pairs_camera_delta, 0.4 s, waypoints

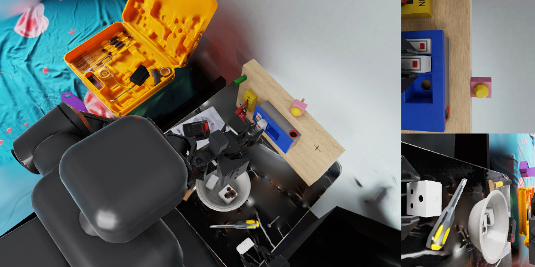R 148 358 1014, -53 -39 76, 80 -54 28, 43. L 170 -11 1038, 81 -52 27, 59 72 -36, 21. Camera 1086, 0 -45 -89

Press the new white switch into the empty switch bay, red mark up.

R: position x=+0 y=+0 z=+0 rotation rx=+0.1 ry=+0.0 rz=+0.0 grip=-43 | L: position x=+13 y=-8 z=+4 grip=-21
